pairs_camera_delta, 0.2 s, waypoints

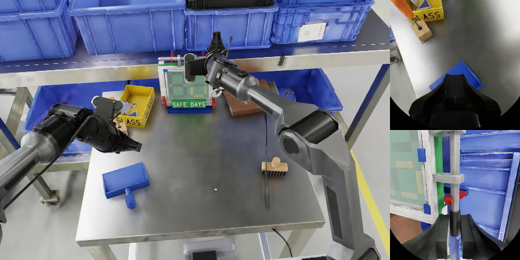R 58 -213 927, -1 -36 93, -2 -93 -36, 14. L -188 40 795, 16 24 96, 95 23 -22, 0. Camera 736, -2 -67 -75

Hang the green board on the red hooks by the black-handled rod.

R: position x=+0 y=+1 z=+1 rotation rx=-0.3 ry=+0.2 rz=-0.1 grip=+32 | L: position x=+0 y=+0 z=+0
